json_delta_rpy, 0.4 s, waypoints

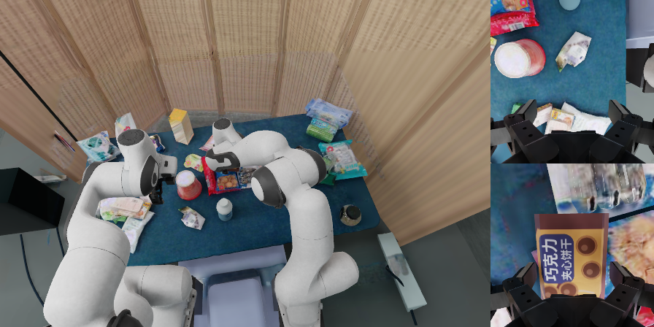R 576 30 38, 0 -1 -100, -99 12 0, 85. L 324 256 298, -2 1 -100, -100 -1 2, 85. Camera -97 -30 1200, 50 -2 -86, -4 -100 0

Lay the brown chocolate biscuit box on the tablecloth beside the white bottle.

{"right": {"position": {"x": 2.0, "y": -0.1, "z": 0.0}, "rotation": {"roll": 0.5, "pitch": 0.0, "yaw": 0.6}, "grip": 0.50}}
